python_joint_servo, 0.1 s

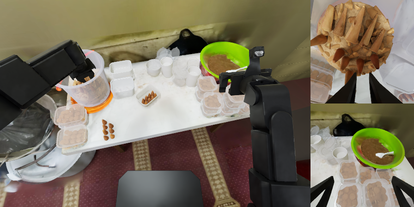R joints -1 10 -3 -116 -4 2 59, 548 -258 249, 85 -6 -52, 1 -99 12, 99. L joints 51 -34 -61 63 79 62 -68, 626 332 122, 1 1 -100, 64 -77 0, 21. Torso joints 0. Base. Camera 218 25 623, 50 0 -87, 0 -100 0
right.servo_j([-0.026, 0.168, -0.045, -2.027, -0.066, 0.028, 1.030])
right.gripper.move(0.099)
left.servo_j([0.896, -0.586, -1.070, 1.098, 1.377, 1.078, -1.179])
left.gripper.move(0.021)
torso.move(0.000)
base.move(0.000, 0.000, 0.000)

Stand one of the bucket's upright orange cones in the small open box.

left.servo_j([0.878, -0.563, -1.052, 1.060, 1.382, 1.079, -1.155])
